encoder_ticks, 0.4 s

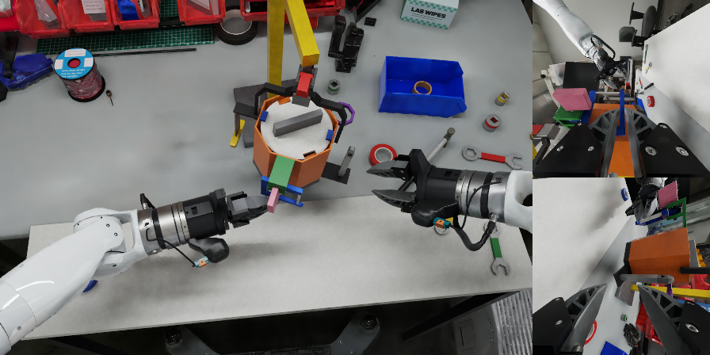R joints 78 -50 -107 -114 16 -43 -17, 430 -169 161, 44 74 -51, 45 31 84, 43. L joints -20 -23 46 -108 23 -33 34, 413 12 163, 21 -98 -1, 1 2 -100, 7. Camera 94 51 899, 44 -4 -90, -8 -100 0
2937,1474,830,752,2226,1559,1859,43,1816,1782,2573,814,2312,1669,2437,7

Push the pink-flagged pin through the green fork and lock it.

2865,1386,822,840,2373,1518,1949,44,1850,1709,2550,954,2382,1545,2541,0
